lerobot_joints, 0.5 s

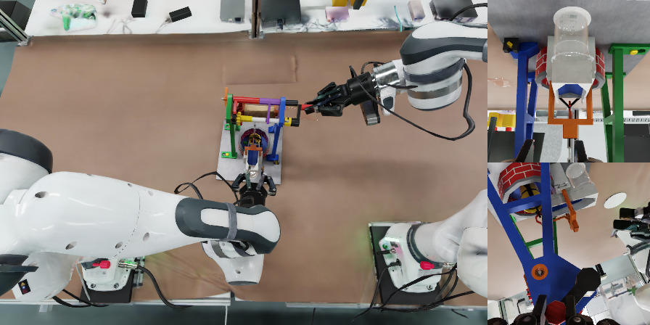R joints 59 -15 -33 -144 73 130 80, 377 -152 302, -8 88 -47, -94 9 33, 18. L joints -66 15 -23 -132 86 110 34, 226 8 177, 90 -11 -42, 11 99 -2, 35. Camera -10 28 930, 33 2 -94, 0 -100 -3
{"right_j1.pos": 59.4, "right_j2.pos": -15.5, "right_j3.pos": -33.4, "right_j4.pos": -144.5, "right_j5.pos": 73.1, "right_j6.pos": 129.6, "right_j7.pos": 80.2, "right_grip.pos": 21, "left_j1.pos": -65.8, "left_j2.pos": 15.2, "left_j3.pos": -23.3, "left_j4.pos": -132.3, "left_j5.pos": 86.1, "left_j6.pos": 110.1, "left_j7.pos": 33.7, "left_grip.pos": 42}

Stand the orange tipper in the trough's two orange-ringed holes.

{"right_j1.pos": 59.4, "right_j2.pos": -15.5, "right_j3.pos": -33.4, "right_j4.pos": -144.5, "right_j5.pos": 73.1, "right_j6.pos": 129.6, "right_j7.pos": 80.2, "right_grip.pos": 0, "left_j1.pos": -64.7, "left_j2.pos": 8.8, "left_j3.pos": -24.7, "left_j4.pos": -135.0, "left_j5.pos": 78.2, "left_j6.pos": 114.5, "left_j7.pos": 39.3, "left_grip.pos": 41}
